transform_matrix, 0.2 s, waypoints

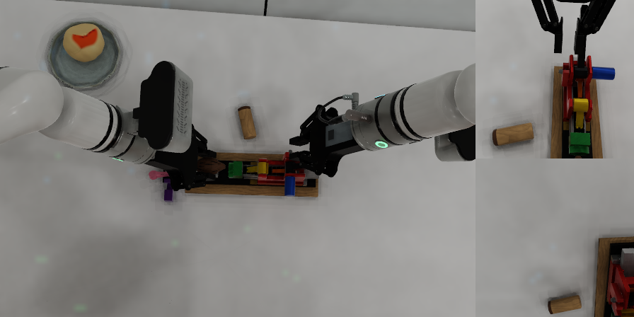R 346 -53 105, -1 49 -87, -100 -1 0, 14. L 329 73 49, 1 -50 -87, -100 -2 0, 26. Camera 159 19 910, 21 1 -98, 5 -100 0
right matrix: 0.009 -1.000 -0.009 0.346 -0.870 -0.012 0.493 -0.053 -0.493 0.004 -0.870 0.105; gripper: 0.014
left matrix: 0.020 -1.000 0.008 0.329 -0.868 -0.021 -0.496 0.073 0.496 0.003 -0.868 0.049; gripper: 0.026

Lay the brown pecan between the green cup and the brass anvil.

right matrix: 0.006 -1.000 -0.004 0.346 -0.871 -0.007 0.491 -0.054 -0.491 0.000 -0.871 0.105
left matrix: 0.027 -1.000 0.010 0.327 -0.864 -0.028 -0.503 0.073 0.503 0.005 -0.864 0.048; gripper: 0.023
